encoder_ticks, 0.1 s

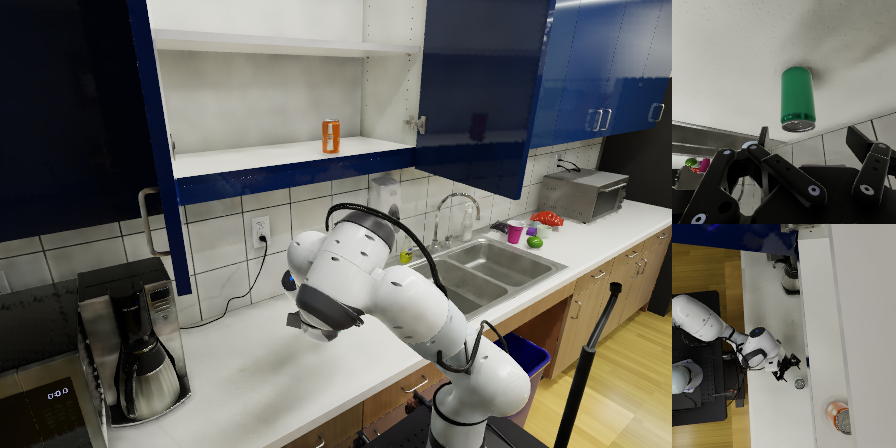R joints -101 -43 106 -141 -14 171 84, 572 -55 136, 39 -59 -71, 83 56 -1, 88. Camera -335 572 866, 75 -55 -36, -59 -81 0
902,1561,3257,448,1887,3993,3007,88

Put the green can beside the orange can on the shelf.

811,1532,3315,474,1886,4038,3007,87
